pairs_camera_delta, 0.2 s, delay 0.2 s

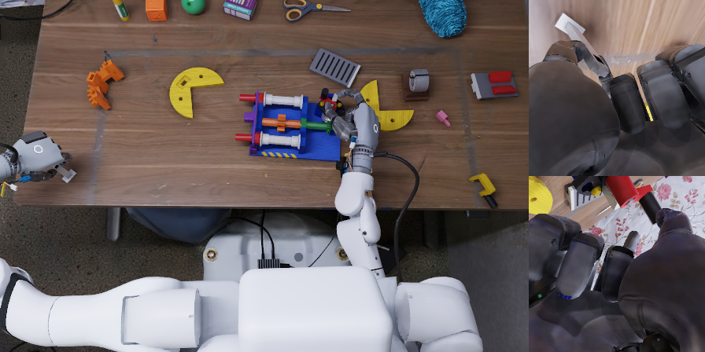R 177 -190 1242, -55 -50 67, -77 60 -19, 29, tips -57 -149 229, -55 -185 229, -25 -142 130, -7 -151 124, 12 -154 121. L -528 -20 1259, -20 13 97, 59 -77 22, 13, tips -49 154 224, -51 176 225, -20 146 129, -1 148 123, 18 153 118. Camera 1279, 0 -29 -96

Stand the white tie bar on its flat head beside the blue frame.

R: position x=+0 y=+0 z=+0 rotation rx=+0.1 ry=-0.1 rz=-0.1 grip=+2 thumb thumb_x=+0 thumb_y=+0 thumb_z=+0 index index_x=+0 index_y=+1 index_z=+0 | L: position x=+0 y=-1 z=-4 rotation rx=-0.1 ry=-0.1 rz=-0.1 grip=-13
